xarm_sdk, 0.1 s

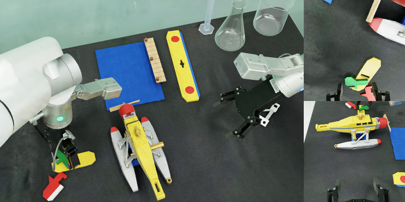R 444 -182 113, -1 72 -69, 100 2 1, 69. L 484 179 33, -11 14 -98, -87 -50 3, 63. Camera 98 64 821, 51 -12 -85, -23 -97 0
right.set_servo_cartesian([443.6, -182.0, 113.1, 179.5, -46.1, 91.4])
right.set_gripper_position(834)
left.set_servo_cartesian([483.9, 179.1, 33.0, 178.5, 10.4, -60.5])
left.set_gripper_position(758)

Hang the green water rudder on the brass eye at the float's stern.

right.set_gripper_position(850)
left.set_servo_cartesian([483.9, 179.3, 26.2, 178.5, 10.3, -60.5])
left.set_gripper_position(756)
